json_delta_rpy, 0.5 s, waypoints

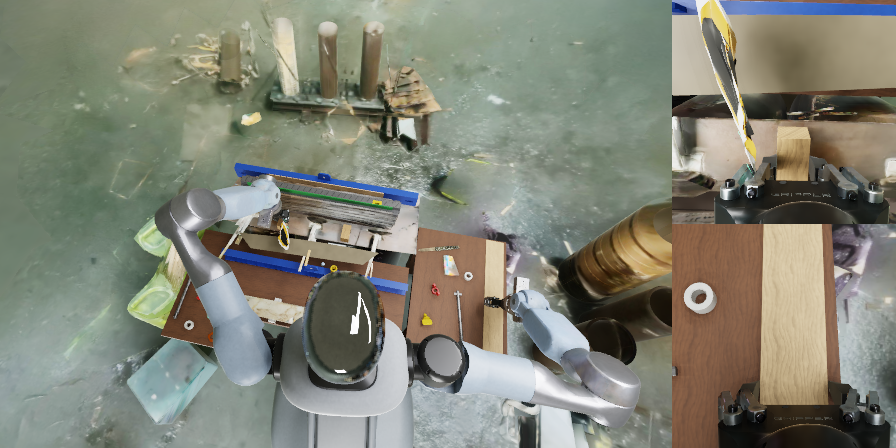R 282 -581 431, 26 -5 -96, -18 -98 0, 72. L 557 257 553, 19 -4 -98, 17 98 -1, 32. Camera -101 0 1794, 46 3 -88, 4 -100 -2

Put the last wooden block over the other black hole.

{"right": {"position": {"x": 14.0, "y": 24.8, "z": 49.9}, "rotation": {"roll": 2.3, "pitch": -1.3, "yaw": 1.1}, "grip": 0.30}, "left": {"position": {"x": 2.3, "y": 0.9, "z": 1.9}, "rotation": {"roll": -0.1, "pitch": 0.0, "yaw": 0.1}, "grip": 0.41}}
